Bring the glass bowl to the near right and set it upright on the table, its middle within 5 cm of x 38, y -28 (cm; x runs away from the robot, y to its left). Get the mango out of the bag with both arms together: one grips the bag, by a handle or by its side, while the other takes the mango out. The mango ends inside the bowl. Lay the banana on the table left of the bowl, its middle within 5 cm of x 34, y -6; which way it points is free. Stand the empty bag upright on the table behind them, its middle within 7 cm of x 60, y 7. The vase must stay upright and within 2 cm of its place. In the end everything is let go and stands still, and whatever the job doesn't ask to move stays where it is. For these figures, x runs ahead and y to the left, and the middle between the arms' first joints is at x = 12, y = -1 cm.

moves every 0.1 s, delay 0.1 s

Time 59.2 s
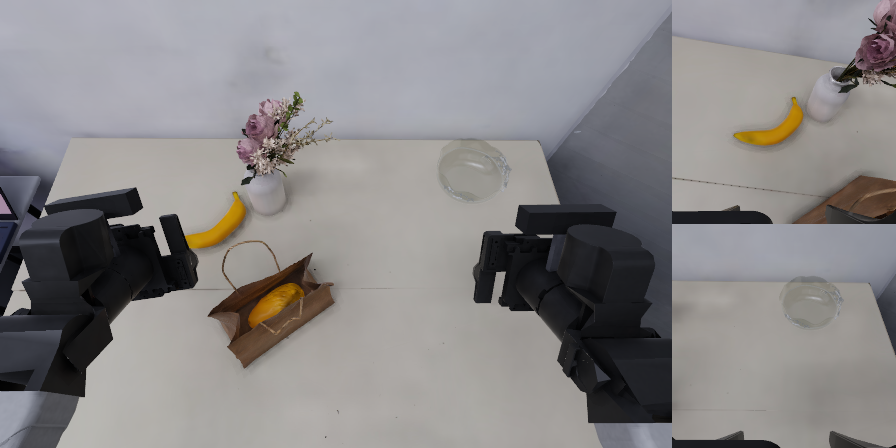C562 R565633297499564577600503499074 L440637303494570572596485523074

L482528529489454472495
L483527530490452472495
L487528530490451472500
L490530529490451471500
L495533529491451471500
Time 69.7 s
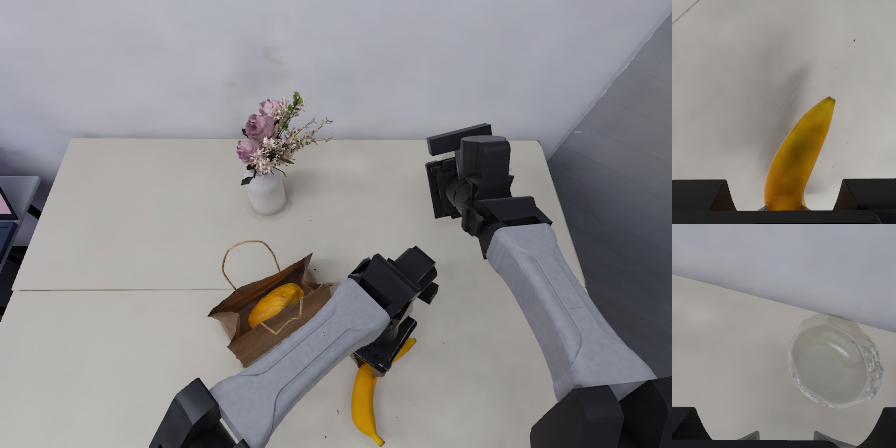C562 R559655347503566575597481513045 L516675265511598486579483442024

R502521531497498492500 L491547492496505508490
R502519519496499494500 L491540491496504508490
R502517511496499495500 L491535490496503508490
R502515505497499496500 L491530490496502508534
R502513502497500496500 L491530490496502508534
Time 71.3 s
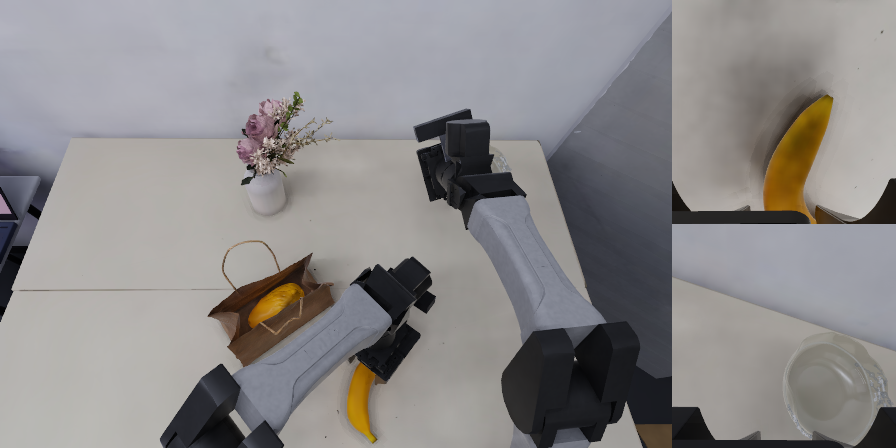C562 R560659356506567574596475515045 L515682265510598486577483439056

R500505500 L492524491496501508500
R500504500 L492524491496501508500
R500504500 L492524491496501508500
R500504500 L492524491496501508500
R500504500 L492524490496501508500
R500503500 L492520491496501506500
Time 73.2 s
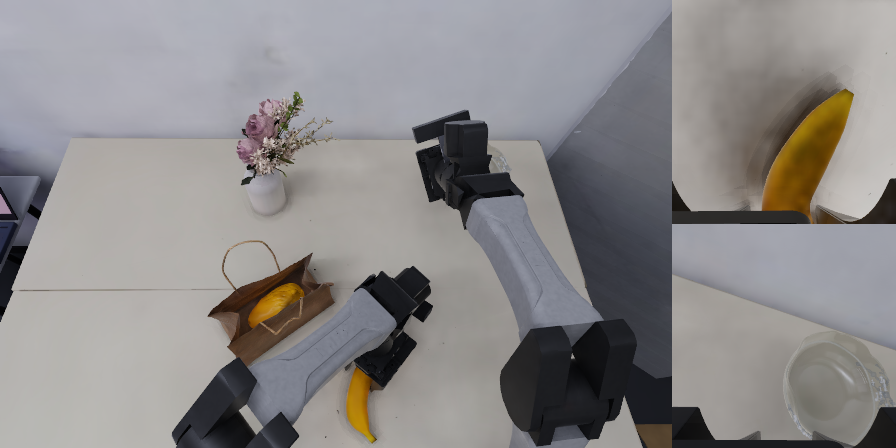C562 R560661356506567574595474515045 L514687262505598482577485438056

L499502500
L499502500
L499502500
L499502500
L499502500
L499502500
L499502500
L499502500
L499502500
R500503505 L499498500
R500507510 L499495501
R500516521499500500500 L499485503
R501524528 L499476505
R504532530498501500500 L499463505507502497500
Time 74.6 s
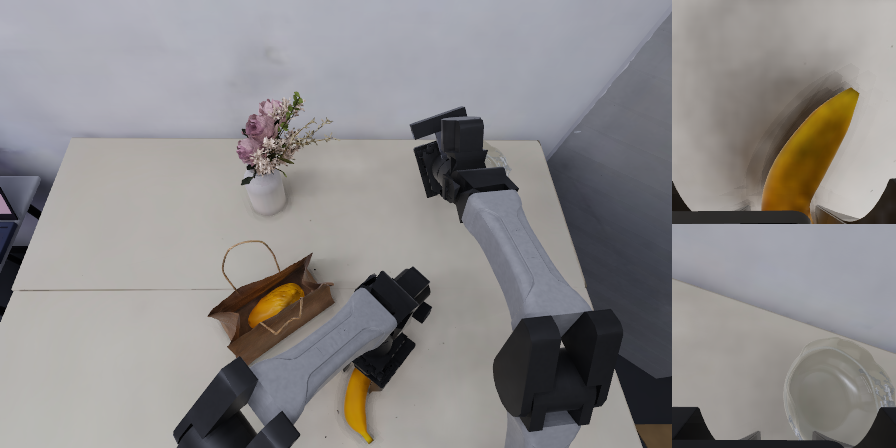C562 R559663361506567574595474515045 L512687261502598480577486438056

R506536528 L502452505514503493500
R507533522 L496441498523506490500
R508529517 L492430491530508487500
R510520512 L484430487534510487500
R510513511 L476436487534510489500
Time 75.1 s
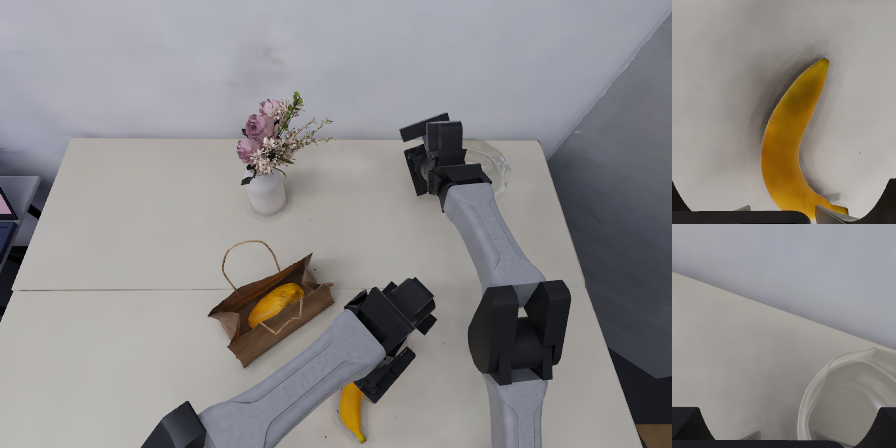C562 R559678370507570571595474517045 L509674259506600499572495430056

R509506508502500501460 L465446489534510491500
R507504506502500501460 L459453492534509492500
R504503504501500502469 L454455494534509492500
R501507501499500502490 L452455495535510492500
R502504501500500501492 L451458500535510492500
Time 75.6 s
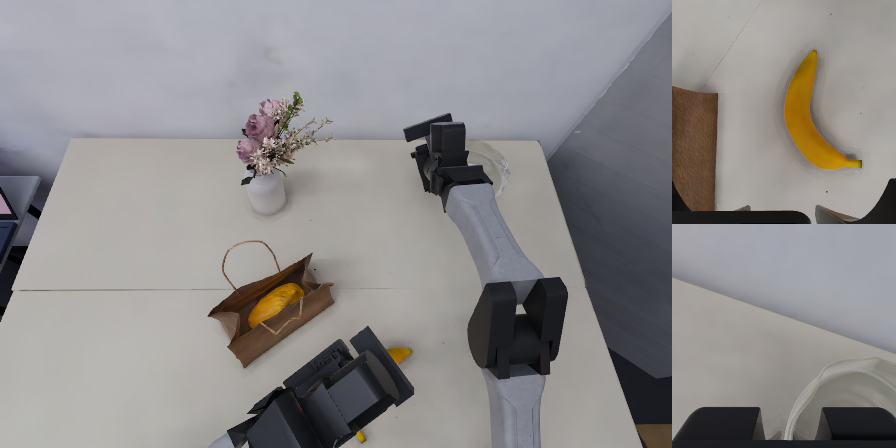C562 R561680372507568573595474516008 L494657255523588542560521423056

R502504501500500501492 L451461504535511492500
R502502500500500501492 L450466513535511493500
R502500499 L448471519534511495500
R502490496 L451476521531510497500
R502480494 L458481517528512499500
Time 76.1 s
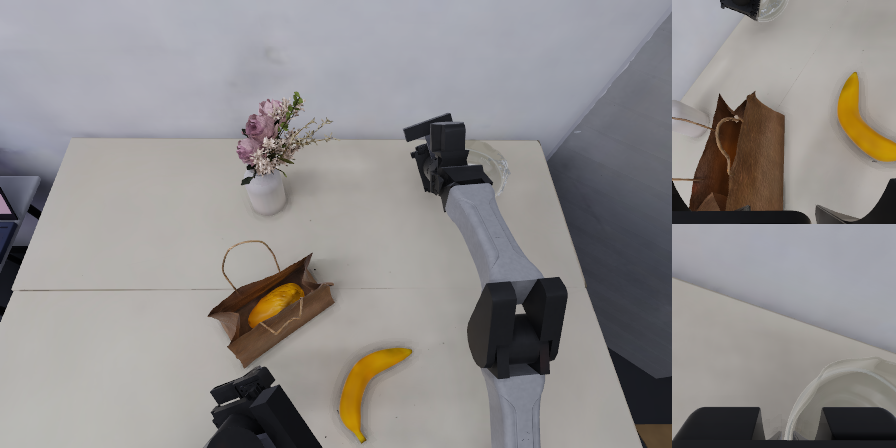C562 R561680372507568573595474516008 L474646262538556574558548434056

R503465489 L474486509521514500500
R502451486 L488490503515515501500
R501441480503500501492 L502491498509514500500
R500432476507500501492 L506492495505511499500
R499429464509500501492 L507492494504508498500
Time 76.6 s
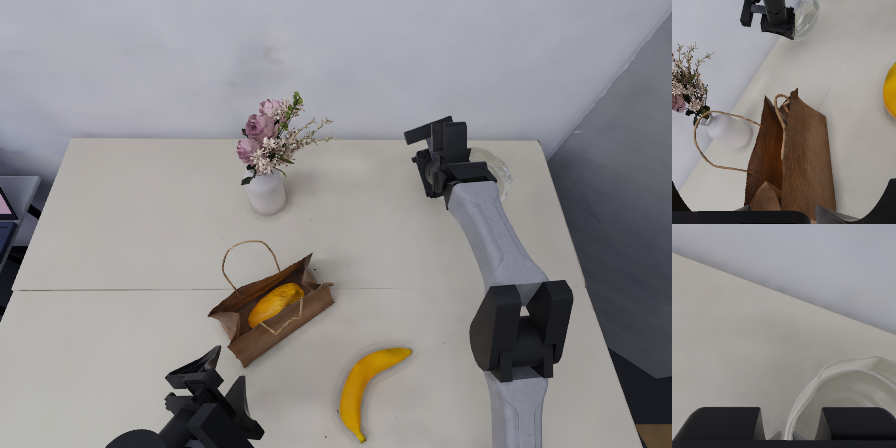C562 R561679365507575565595476518008 L465644267543544579552559439056

R499426455511501500492 L504491495504504497500
R496428451513501500492 L502491495503503496500
R494435448513501499492 L502491496503502496500
R496445455512501499492 L502491496503502496500
R501454463511502498492 L501491496503502496500
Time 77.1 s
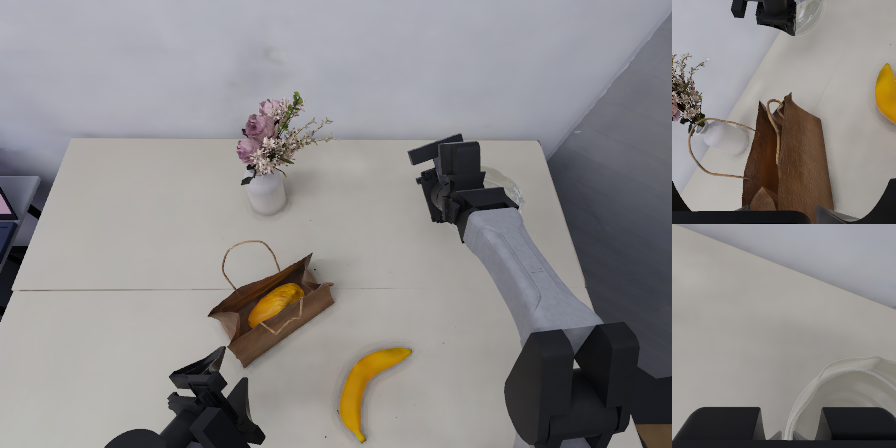C562 R557668342504576565595478520008 L466644267545544577550560437056

R505460479510503498492 L502491496503502496500
R508464489510503498492 L501491496503502496500
R508465497510503498492 L501491496503502497500
R508465499510503497492 L501491496503502497500
R508464501510503497492 L501491496503501496500
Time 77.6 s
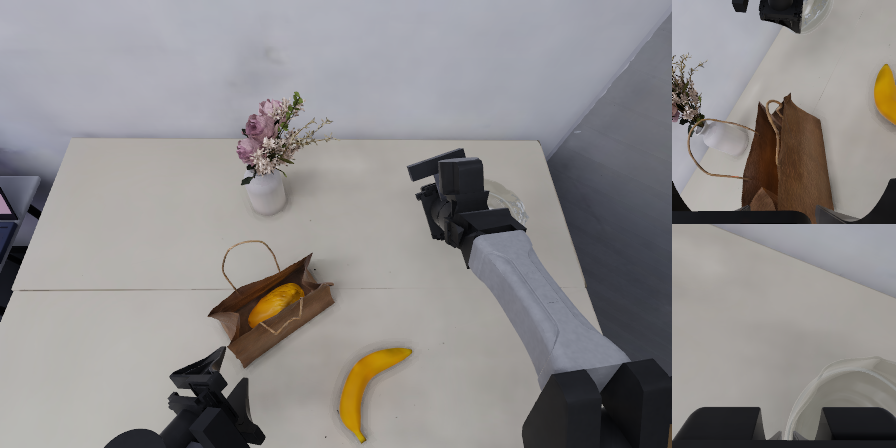C562 R556667336504576565596478520008 L466644267546544577549560437056

R508464501510502497492 L501491496503501496500
R507463501510502498492 L501491496503501496500
R507464501510502498492 L501491496503501496500
R507464501510502498492 L501491496503501496500
R507464501510502498492 L501491496503501496500
R507464501510502498492 L501491496503501496500
R507464501510502498492 L501491496503501496500
R507466501510502498492 L501493497502501497500
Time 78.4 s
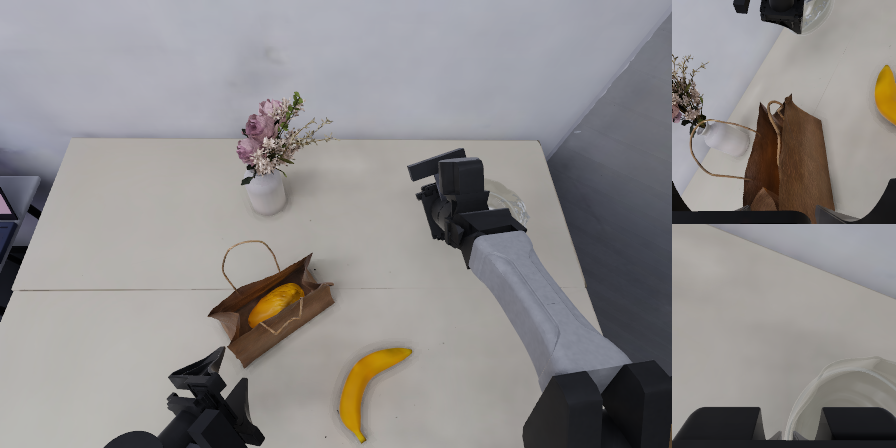C562 R557665336505574567596477518008 L466643267546542578550560438056

R506472501508502498492 L501496498
R504483500505501498492 L501497498
R503494499 L501497498
R501497499 L501497498
R501496499 L502497498
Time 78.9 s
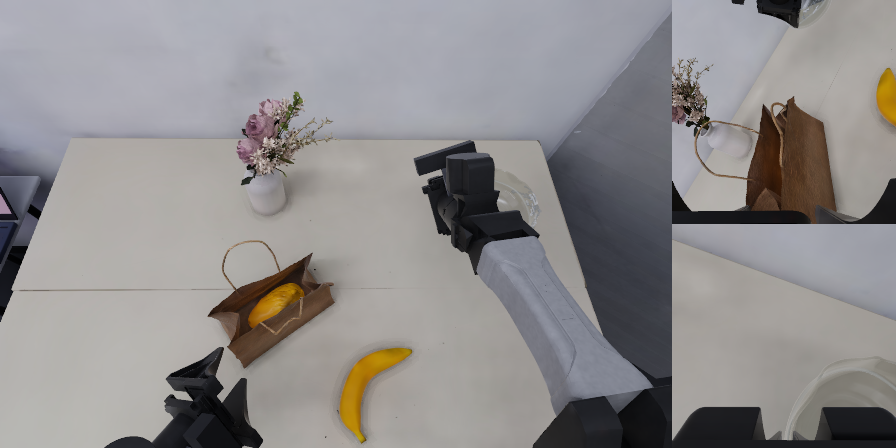C562 R558659336507570571596475515008 L466643267546542578550560438056

R501495500 L502497498
R501495500 L501497498
R501494500 L501497498
R501494500 L501497498
R501494501 L501497498
R501494500 L501497498
R501494500 L501497498
R501494500 L501498499
R501494500
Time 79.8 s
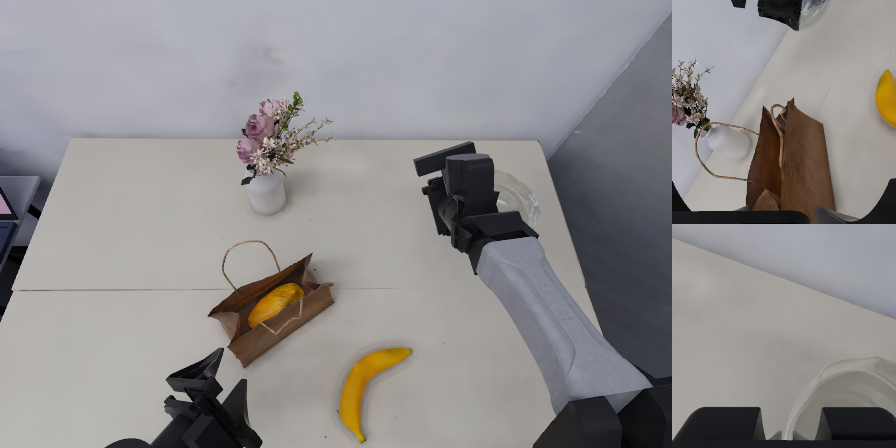C562 R558659336507570571596475515008 L467642266547541578550560438056

R501494500
R501494500
R501495500
R500496501
hold
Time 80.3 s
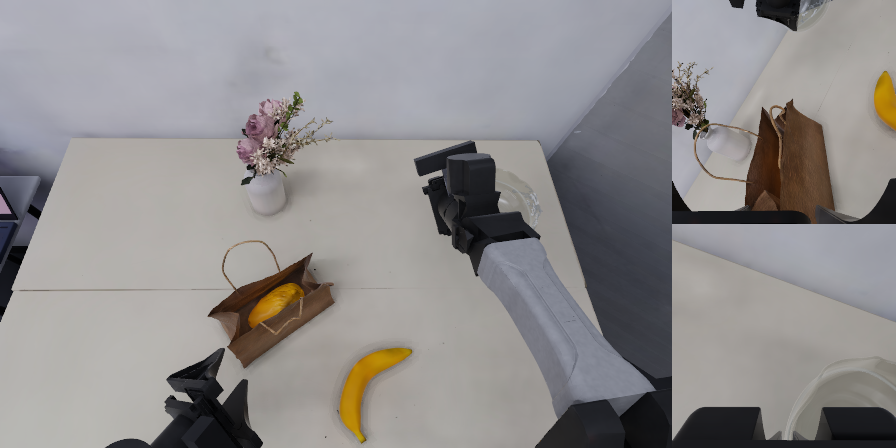C562 R558658336507569572595474515008 L467642266548541578550560438056

hold
hold
R499502493
R499504485
R497509465
R495511451
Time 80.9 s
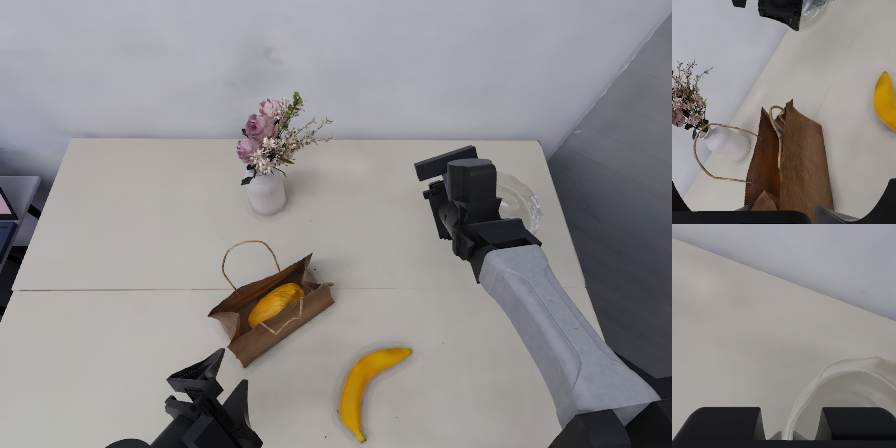C562 R558659332507568573595474515008 L467642266548541578550560438056

R494512437
R494512432
R494511429499502502492
R495511429499502502492
R495513432499503502492
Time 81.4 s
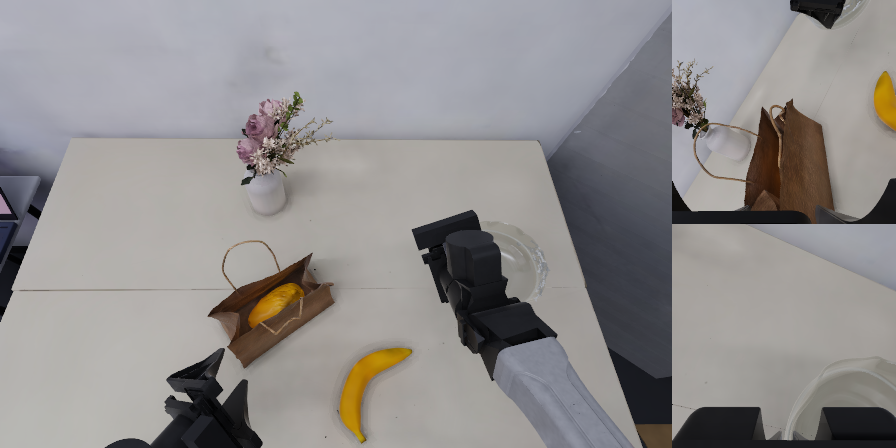C562 R555662302505568573595474518008 L467643266548541578550560438056

R496517433498503501492
R498525441497504500492
R499532449496504500492
R501536462496505500492
R502538469495505499492
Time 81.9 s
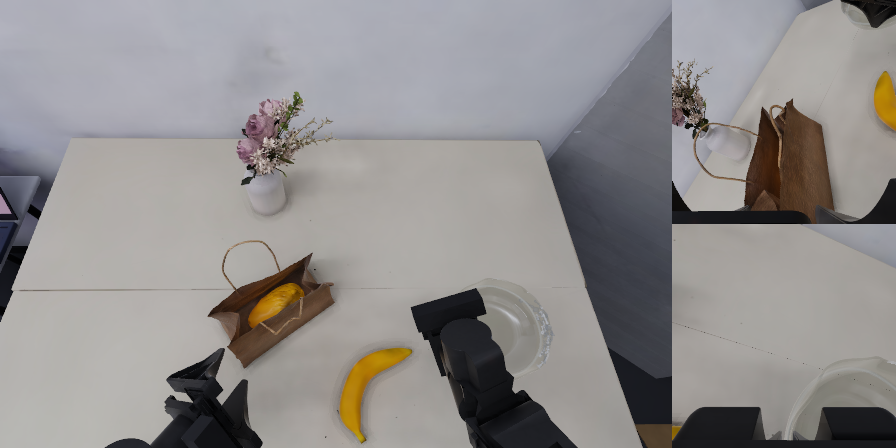C562 R552668278503566575595475518008 L467643266548541578550560438056

R503535480495504499492
R503530488497504499492
R503526494497503499492
R503526495497503499492
R503525496496502498492
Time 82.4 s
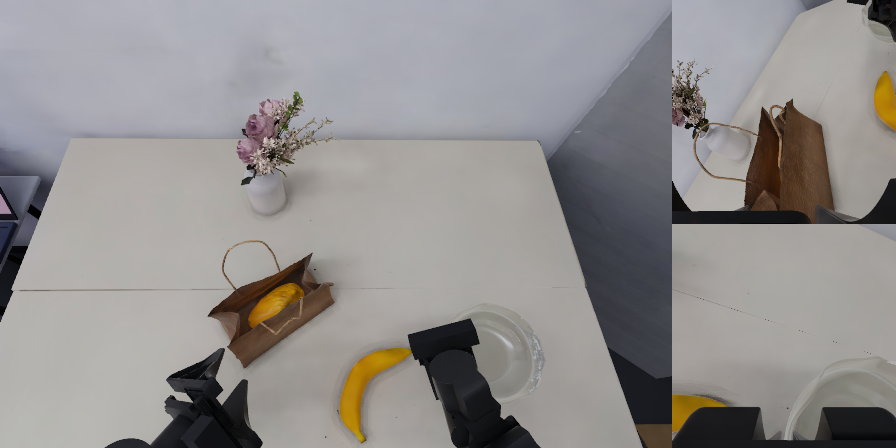C562 R552677274504566575596476516008 L467642266548541578550560438056

R503525495494502498492
R503522494493502497528
R503519494494502498528
R503516494494501498523
R500520490491500499500
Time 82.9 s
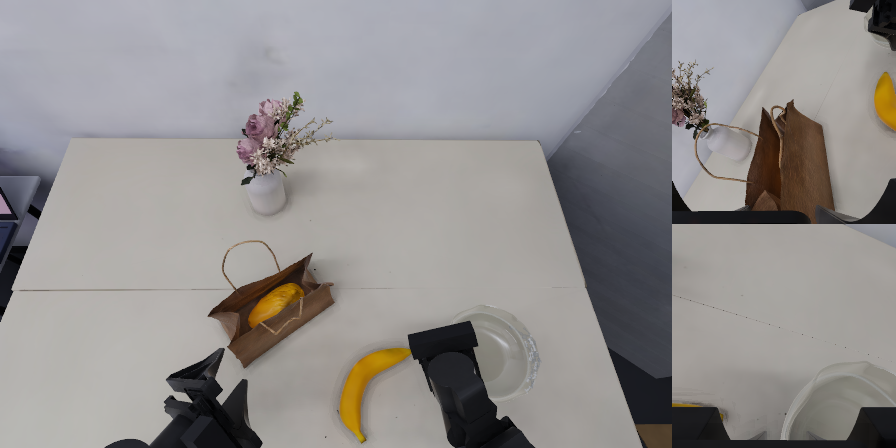C562 R553678276507563577596474513035 L467642266548541578550560438056

R499521489491500500500
R498521489491500500500
R498521489491499501500
R498522489490499501500
R497522489490499501500
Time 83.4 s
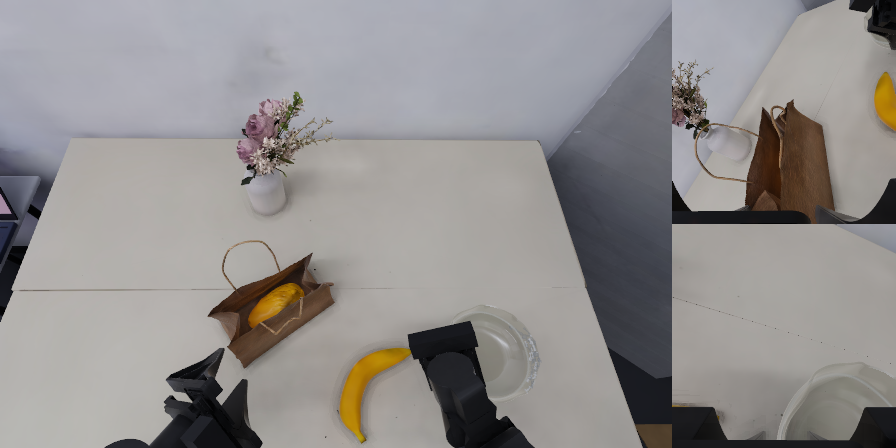C562 R554678276508562578595472513036 L467642266548541578550560438056

R497522489490499501500
R497522489490499501500
R498522489490499501500
R497522489490499501500
R497522489490499501500
R497522489490499501500
R498522489490499501500
R497522489490499501500
R497519490491499502500
R497518490492499502500
R497518490492499502500
R497518490492499502500
R497518490492499502500
R497518490492499502500
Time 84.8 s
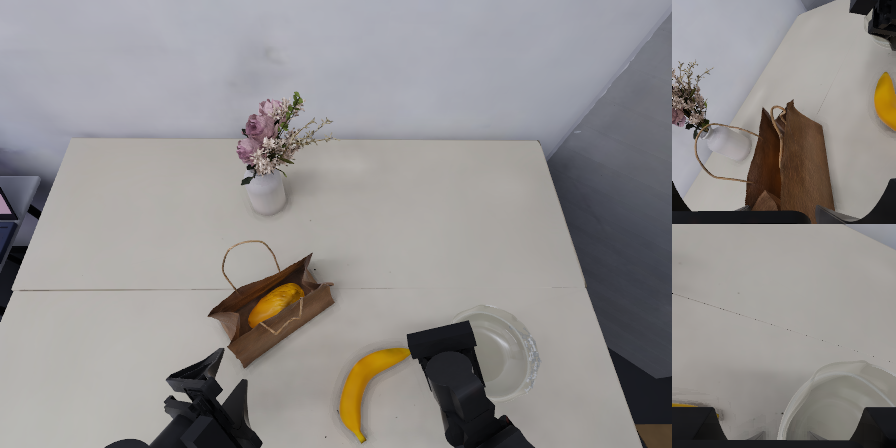C562 R554679275508564577595472513036 L467642266548541578550560438056

R497516491493499502500
R498512493495500502500
R498506496497500501500
R499504498
R499503498
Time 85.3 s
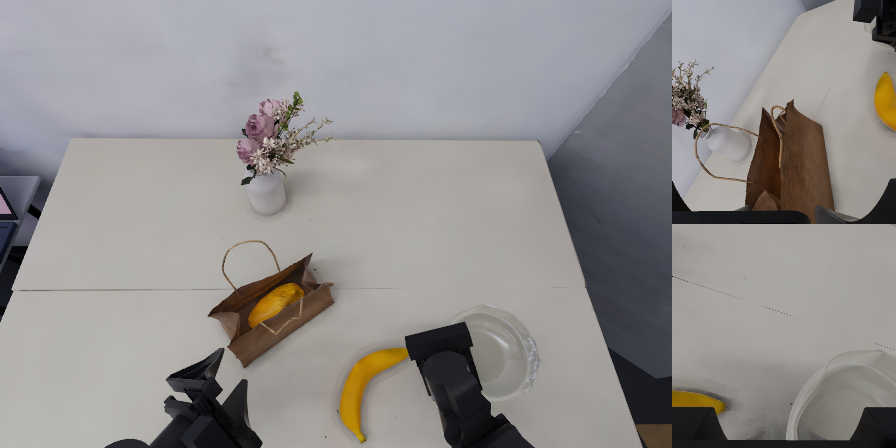C562 R553682273507568573595474515036 L467642266548541578550560438056

R499503499
R500502499
R500502499
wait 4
R499496497 L502502504501500499500
R499491496 L505504508502500498500
R497477495 L511511517503501496500
R494462497504500502500 L514523523501501496500
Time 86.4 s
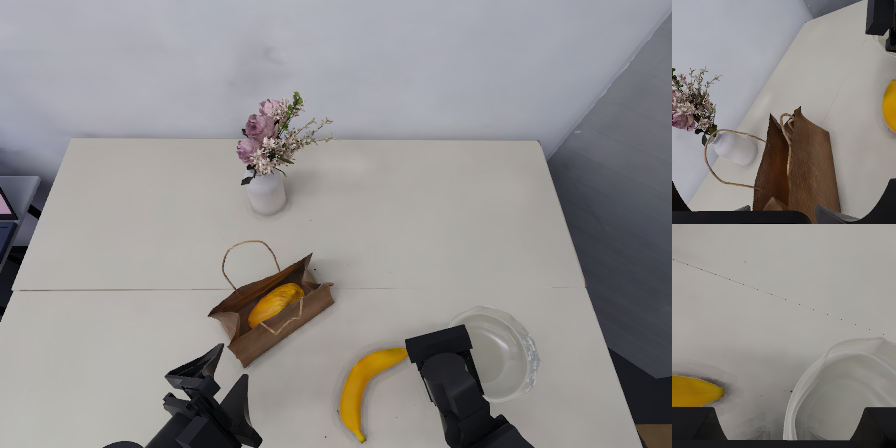C562 R554684270509572569595472517036 L468638268549534580553562442056

R489444504507500504500 L517538527498501498500
R486434510508501504500 L519544528496502498500
R481431517508505505500 L518541524496502499500
R477433521508508506500 L515539520495502500500
R473445525506516510500 L511532512495501501460
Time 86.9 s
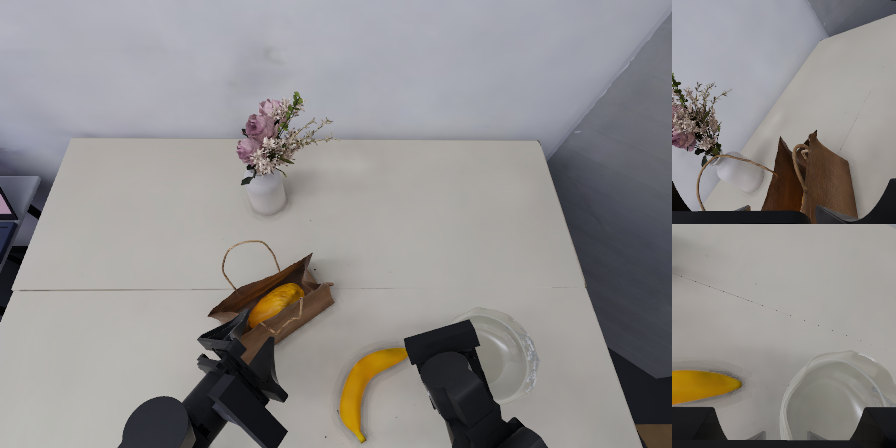C562 R550666268506573568595475519036 L476643282552525582557561446056

R470457525505522514500 L507528506494501501460
R467468526504529518500 L503525501494501502460
R465473526504534521500 L502522499495501502481
R463475527505537523506 L501519498496500502500
R461476527506538525506 L500517497497500501500
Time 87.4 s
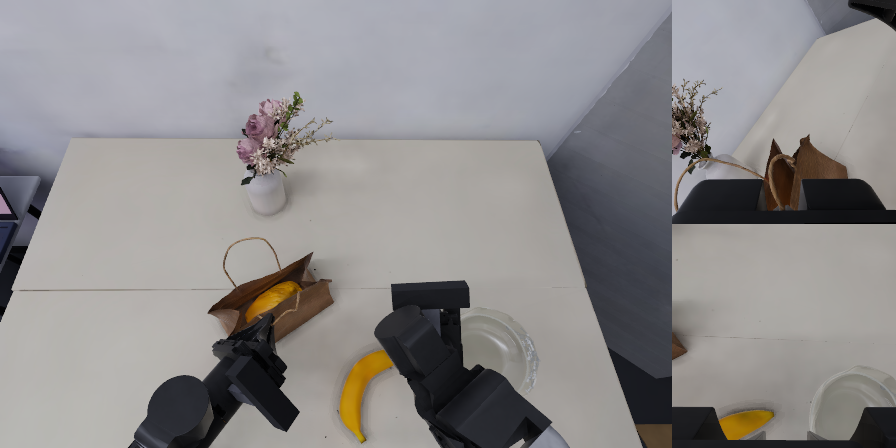C562 R536653277515577562599491488038 L478647285552527581557560444002

R460476528506538525505 L500517497497500501500
R459476528506538525500 L500517496497501502499
R458476529505538525500 L502520492499500504499
R458477529505538525500 L505522489502500505499
R457477529505538526505 L508525482506500508499
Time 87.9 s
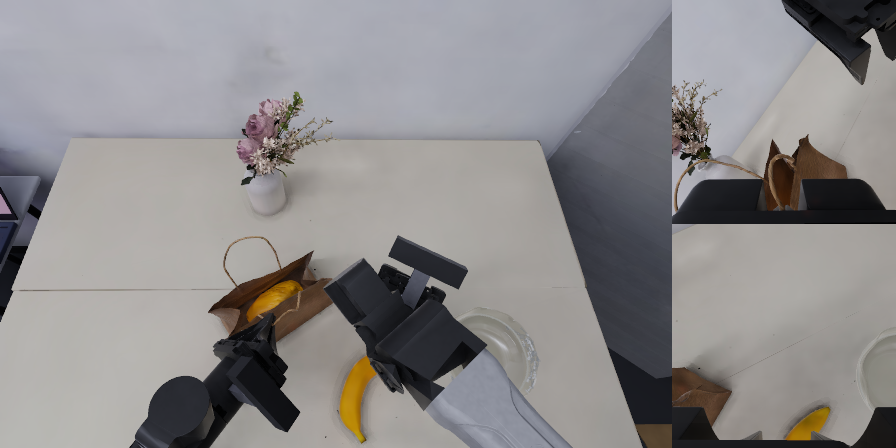C562 R523648284521582554585511449042 L479647285553525581557560444002

R455479527505537527505 L508527478510499511499
R453482521504533525500 L508530474512498515499
R452485515503529523500 L506532474512496517499
R451491504503521518500 L504532474513494519499
R450495496503514514500 L501532475513493520499
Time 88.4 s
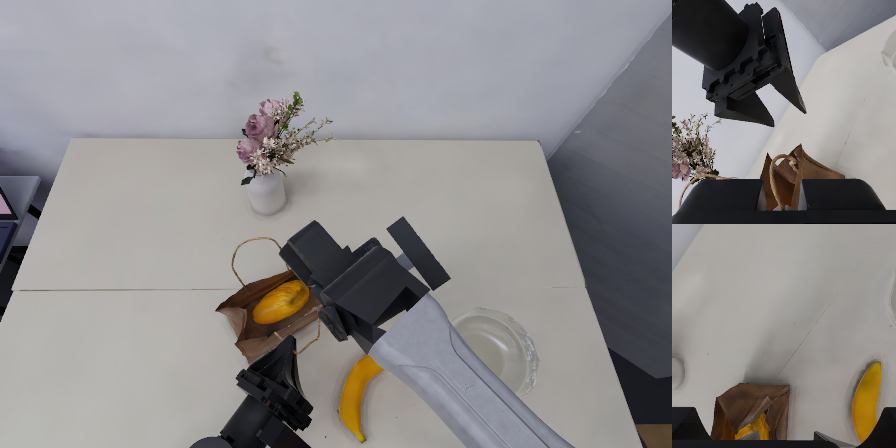C562 R508643292521586546553530420047 L488648276554511583551574457002

R450499487502507509500 L496530479511492520499
R450502484502503507500 L492527484510492520499
R454503484502502505500 L488523490507492517499
R458502484502501504500 L486521495504493514499
R468500490502501503500 L485519497502494511499
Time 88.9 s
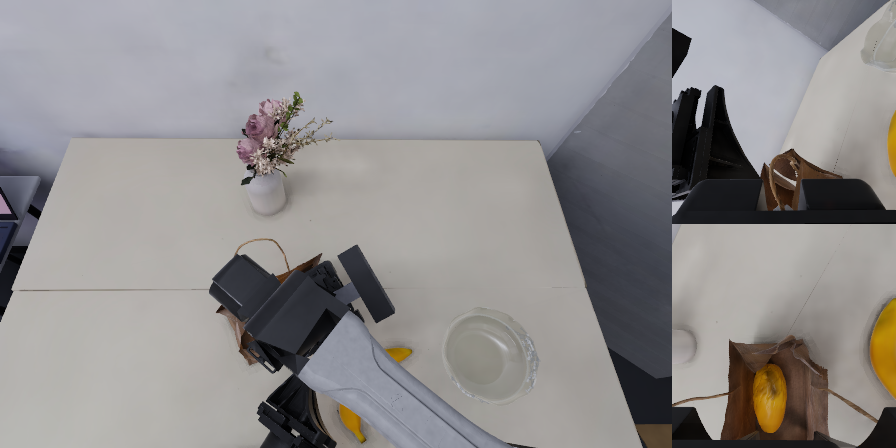C562 R489645284517588545547533418047 L492650269552504585543585470002

R475498494503501503500 L487518498500495510499
R486496500503501502500 L488518497499497509499
R492495503503501502500 L490518497499497508499
R495495505503501501500 L490517497499497507499
R496495505 L490518498499497507499
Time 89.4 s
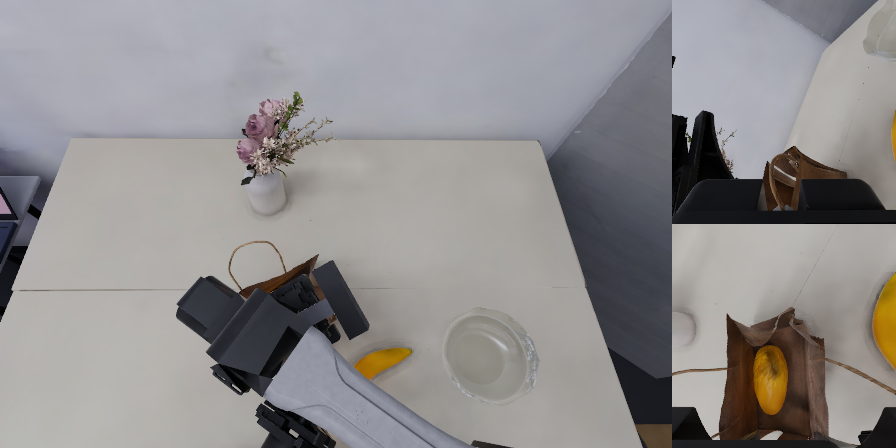C562 R482646281516588545546534418047 L491651269550504587541587473002

R496495505 L490518498499498507499
R497496504 L490518498499498507499
R497496504 L491518497499498507499
R497496504 L492518497499498507499
R497496504 L491518497499498507499
R497496504 L491518497499498507499
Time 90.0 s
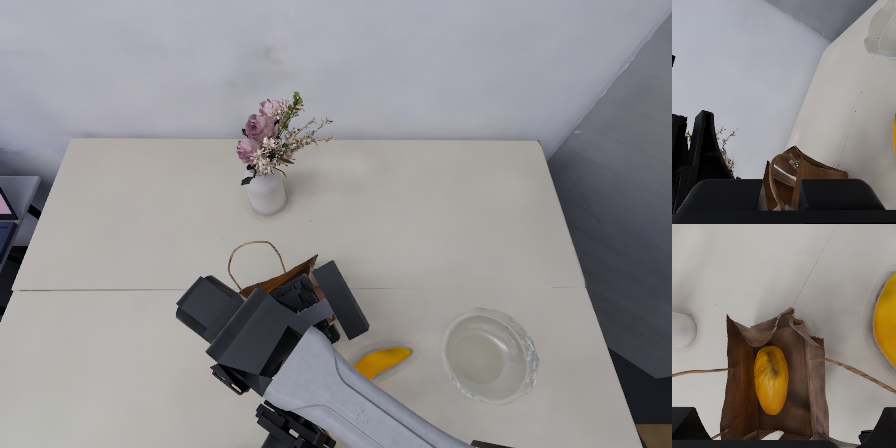C562 R482646281516588545545534418047 L491650269549503587541587474002

R497496504 L491518497499498507499
R498497503 L491518497498498507499
R498498503 L491518497498498507499
R498499503 L491518497499498507499
R498498503 L491517497499498506499
R499498502 L491518497498498506499
